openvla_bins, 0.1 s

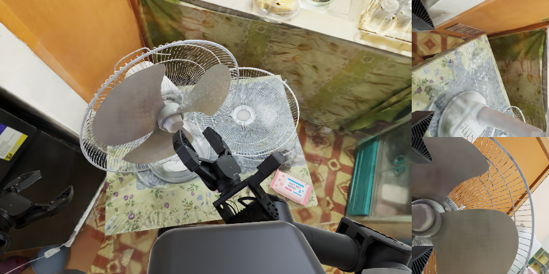R -37 -28 526, -56 -78 28, 53 -8 84, 108. L -421 117 661, 32 -47 82, 92 35 -15, 108. Camera 898, 0 -35 -94

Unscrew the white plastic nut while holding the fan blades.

127 135 136 121 131 126 255 128 128 128 128 128 128 255
